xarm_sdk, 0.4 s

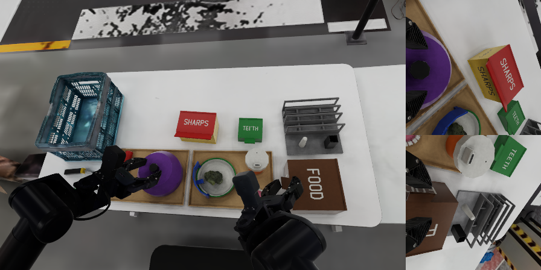R 318 -320 110, 65 -43 -63, 1 -82 57, 43. L 372 97 97, 52 -39 -76, -60 -80 0, 61. Camera 143 -205 858, 41 16 -90, 4 -99 -16
right.set_servo_cartesian([318.2, -320.5, 110.3, 137.8, -31.9, 26.0])
right.set_gripper_position(378)
left.set_servo_cartesian([372.0, 96.7, 97.4, 179.8, -40.2, -36.6])
left.set_gripper_position(538)

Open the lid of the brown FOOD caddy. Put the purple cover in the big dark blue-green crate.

right.set_servo_cartesian([321.9, -340.4, 155.2, 140.0, -32.6, 24.3])
right.set_gripper_position(370)
left.set_servo_cartesian([374.2, 94.6, 93.1, 179.7, -40.2, -36.6])
left.set_gripper_position(0)
